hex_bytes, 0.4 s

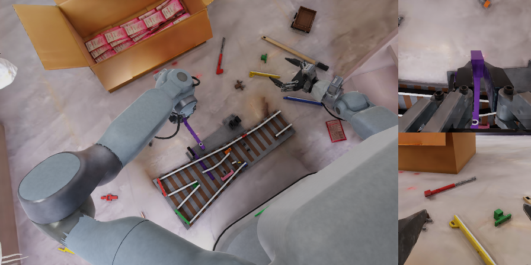R 294 987 506, -74 27 62, 64 1 76, 101. L -52 943 287, 2 100 3, 82 -4 57, 12. Camera 1089, 0 97 25, 100 0 0

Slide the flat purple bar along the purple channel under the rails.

800800800800800800000835765A5E8377DA804FFF
